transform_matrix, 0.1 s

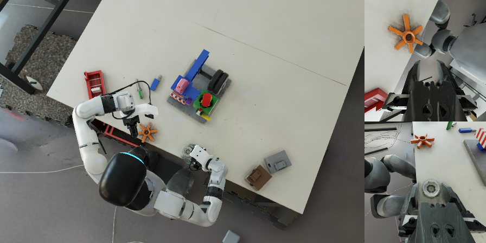R 217 -109 13, 13 85 -50, 99 -16 -1, 55. L 190 112 90, -46 -31 -84, -66 -51 55, 39. Camera 27 -169 1398, 21 9 -97, 41 -91 0
right matrix: 0.091 0.987 0.135 0.217 0.494 -0.162 0.854 -0.109 0.865 -0.011 -0.502 0.013; gripper: 0.055
left matrix: 0.592 -0.664 -0.457 0.190 -0.805 -0.508 -0.306 0.112 -0.029 0.549 -0.835 0.090; gripper: 0.039

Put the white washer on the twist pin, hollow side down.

right matrix: 0.091 0.987 0.135 0.217 0.495 -0.162 0.853 -0.109 0.864 -0.011 -0.504 0.013; gripper: 0.052
left matrix: 0.591 -0.664 -0.458 0.190 -0.806 -0.507 -0.306 0.112 -0.029 0.550 -0.835 0.090
